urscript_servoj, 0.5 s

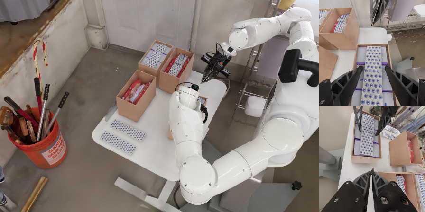R joints -41 -12 39 -134 18 41 53, 349 -120 187, 32 44 -84, 93 1 36, 0. L joints 6 -35 3 -118 -54 43 -35, 345 18 167, 4 -55 -83, -100 -3 -3, 58. Camera 144 737 1211, 26 -51 -82, -89 -45 0
servoj([-0.7102, -0.2152, 0.6814, -2.3456, 0.3207, 0.7163, 0.9215]) # right
rq_move(255) # right
servoj([0.1044, -0.6145, 0.0526, -2.0568, -0.9340, 0.7437, -0.6079]) # left
rq_move(81) # left

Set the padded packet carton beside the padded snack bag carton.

servoj([-0.7067, -0.3128, 0.6406, -2.3473, 0.2617, 0.7800, 0.9233]) # right
servoj([0.0071, -0.1920, 0.1236, -2.3393, -0.5881, 0.6711, -0.6737]) # left
rq_move(79) # left
